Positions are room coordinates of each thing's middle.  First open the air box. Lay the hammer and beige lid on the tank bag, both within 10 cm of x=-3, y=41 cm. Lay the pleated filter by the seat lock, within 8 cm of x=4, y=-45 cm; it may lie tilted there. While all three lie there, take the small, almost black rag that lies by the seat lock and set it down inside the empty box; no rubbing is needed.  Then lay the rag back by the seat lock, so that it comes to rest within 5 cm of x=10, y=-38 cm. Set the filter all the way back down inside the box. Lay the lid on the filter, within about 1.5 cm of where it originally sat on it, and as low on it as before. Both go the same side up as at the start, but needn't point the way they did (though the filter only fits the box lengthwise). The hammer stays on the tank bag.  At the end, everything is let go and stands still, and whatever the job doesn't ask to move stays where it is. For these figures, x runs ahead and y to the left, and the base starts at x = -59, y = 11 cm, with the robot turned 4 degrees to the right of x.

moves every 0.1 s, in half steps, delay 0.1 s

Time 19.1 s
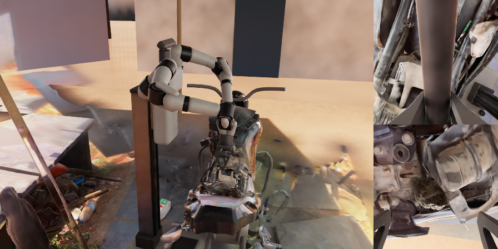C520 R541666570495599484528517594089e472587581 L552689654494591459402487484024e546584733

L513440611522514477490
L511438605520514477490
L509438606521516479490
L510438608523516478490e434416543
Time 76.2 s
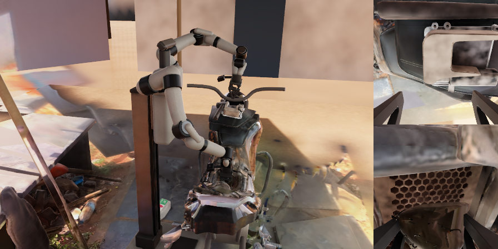C520 R556734663507590543518457588053e495637610 L569632733492598518524485596071e514547759

R505476488
R499454475
R496438466
R497440461
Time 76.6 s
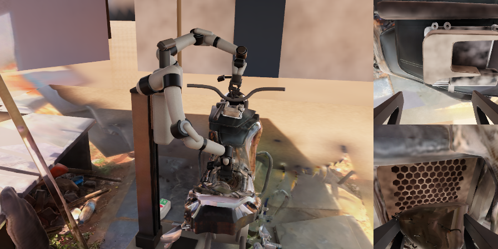C520 R556726660509589544518455588053e493634605 L569632733492598518524485596071e514547759

R493450464
R490474480
R494492494
R494500500
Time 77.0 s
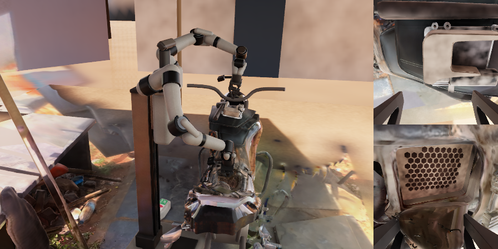C520 R556720655509590543518456588053e491629600 L569632733492598518524485596071e514547759

R494500502
R494500502
R494500502
R496500501
hold
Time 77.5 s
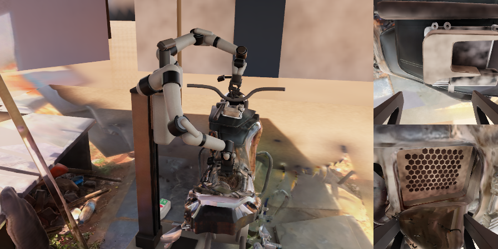C520 R556720655508590543518456588053e491629600 L569632733492598518524485596071e514547759

hold
R499476484
R498454467
R504438436494500500490
R505436419487502500490
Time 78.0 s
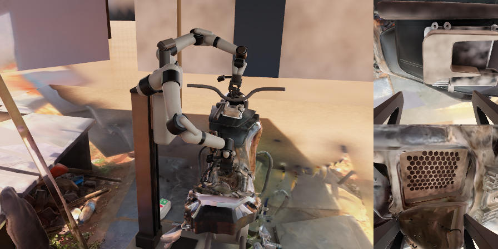C520 R554713651507590543518457588053e490624596 L569632733492598518524485596071e514547759

R505446421485502500490
R501460429485502500490
R499466435485502500490
R495466437484502503490
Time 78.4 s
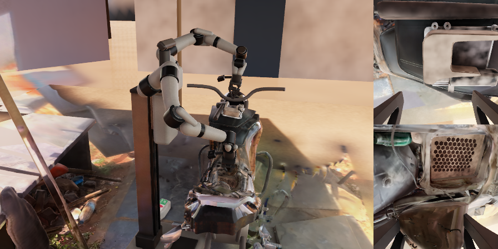C520 R555704638507593535520464591053e487614590 L569632733492598518524485596071e514547759

R499464434484502501490
R503460434485502498490
R499462434485502500490
R497464436486502502490
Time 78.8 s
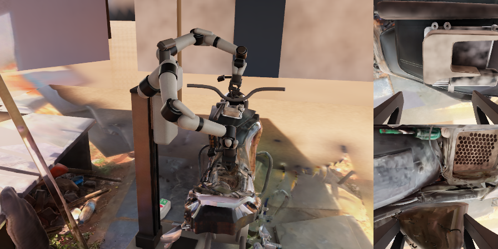C520 R554696623506597524522476595053e485605587 L569632733492598518524485596071e514547759

R499464435485502500490
R501462435484502501490
R499462434484502501490
R501462435485502500490
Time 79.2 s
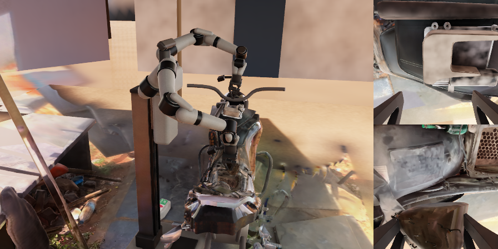C520 R553689611505599513522486596053e483598585 L569632733492598518524485596071e514547759

R499464434485502500490
R501462435485502500490
R502462430484504501490
R504460430484504501490
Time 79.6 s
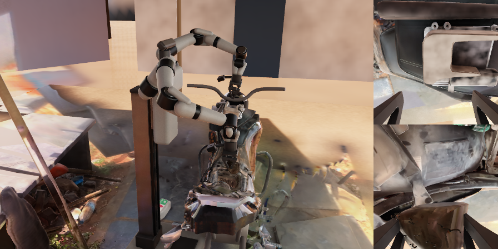C520 R551682600503600503522496597053e481592584 L569632733492598518524485596071e514547759

R504462430485504500490
R503466428487504500490
R500476423489502499490
R499482421489502499490
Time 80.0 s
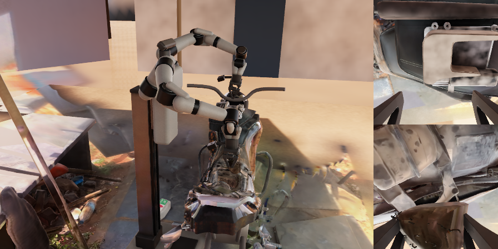C520 R551676587502600495523504597053e480589584 L569632733492598518524485596071e514547759

R498490423493502498490
R497498428
R494508426
R491514430
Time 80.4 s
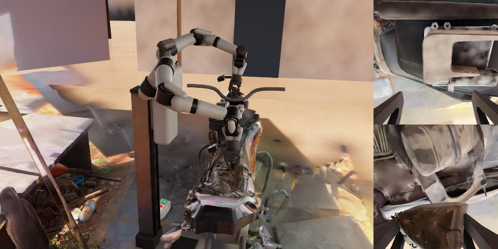C520 R551674571504600491524507597053e480590583 L569632733492598518524485596071e514547759

R493524435
R496530447
R496552468
R497566484
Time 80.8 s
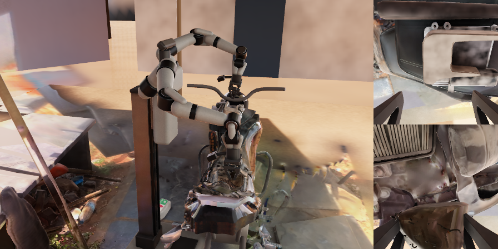C520 R549679559503600491524508597053e481596583 L569632733492598518524485596071e514547759

R502570499
R505564503
R509548502
R507538502
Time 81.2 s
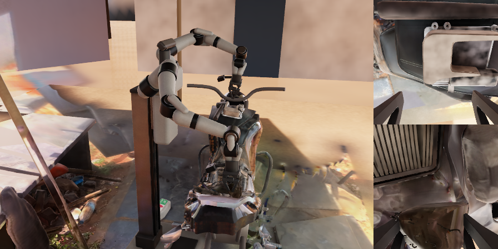C520 R548691558502600491524508597053e483602585 L569632733492598518524485596071e514547759

R509520502499500498518
R506506500499500498518e509496503
R506488500499500498515e504484501
R506470498
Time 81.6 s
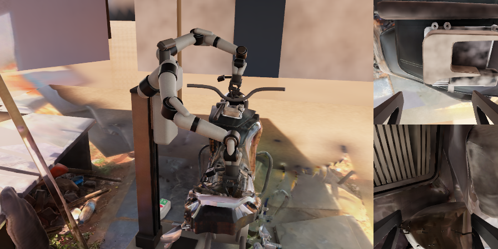C520 R548694559501600491524508597069e484602585 L569632733492598518524485596071e514547759

R506434492498502499460
R497410489494502502460
R480416481484502509465
R463434474476502516486
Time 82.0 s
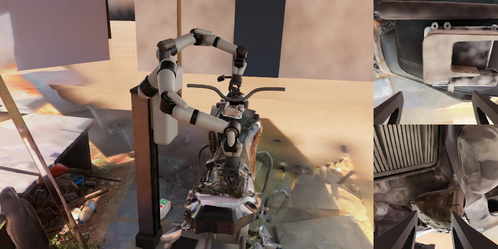C520 R547682558500599488525511596028e482596584 L569632733492598518524485596071e514547759

R457452475474500518500
R456462478474500518500
R458460479472502519500e499448511
R462454478472502517500e502446514
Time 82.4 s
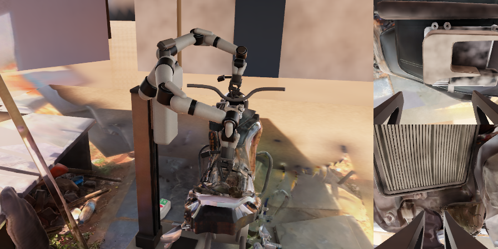C520 R535673554483593469521534592019e480586584 L569632733492598518524485596071e514547759

R470448471473502514500
R471450473473502514500
R471464480477502513500
R479472486482502510500
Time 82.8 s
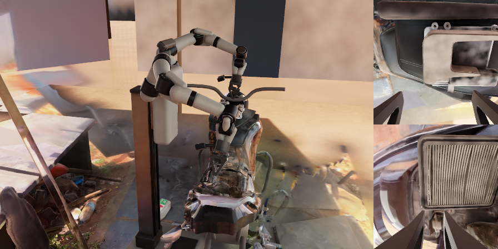C520 R527664550472583453516553583019e480578586 L569632733492598518524485596071e514547759

R493484492491500505500
R507492496
R508498498
R506500498
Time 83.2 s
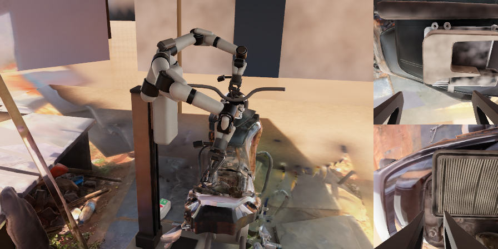C520 R525663549469581450515556581019e479576587 L569632733492598518524485596071e514547759

R506500498
R506500500
R506500500
hold
hold
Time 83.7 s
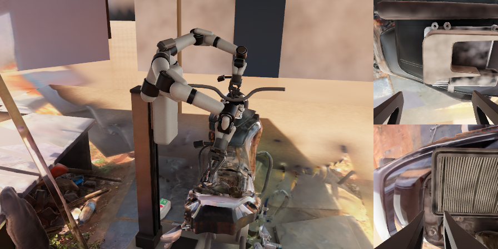C520 R526663549470581450515556581019e480577587 L569632733492598518524485596071e514547759

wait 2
R494518487
R487538477499500498500
R475556472
R465564467499500502500
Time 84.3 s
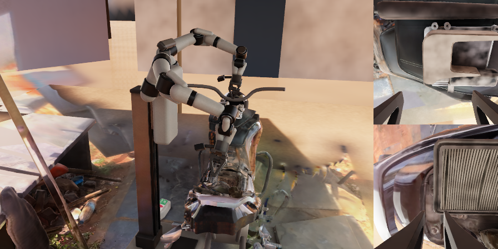C520 R525668544471581449516557581019e480580586 L569632733492598518523485596071e514547759

R475554474
R482542481
R487532483
R487528483
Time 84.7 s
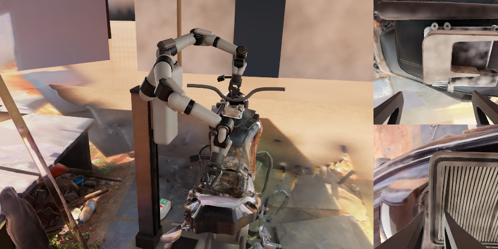C520 R522676540471581449514557581019e479585585 L569632733492598518524485596071e514547759

R491518490
R493508496e501496502
R499500498499500498480e501492504
R500498500499500498480
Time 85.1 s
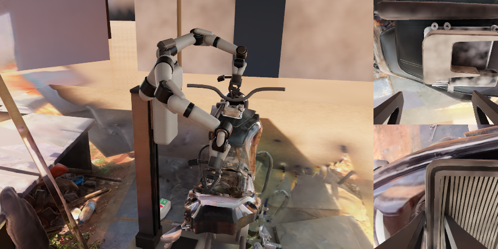C520 R520679539471581449515556581007e479586584 L569632733492598518524485596071e514547759

R504498499499500498493
hold
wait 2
R500478500
R500460500
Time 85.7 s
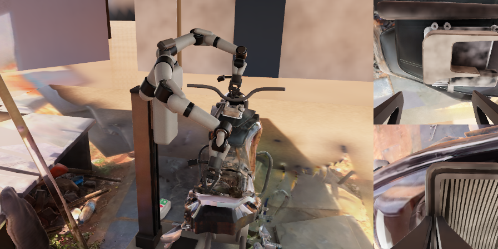C520 R520678539471581449515557581004e479585585 L569632733492598518524485596071e514547759

R501440498
R499434496
R495460497
R495486497
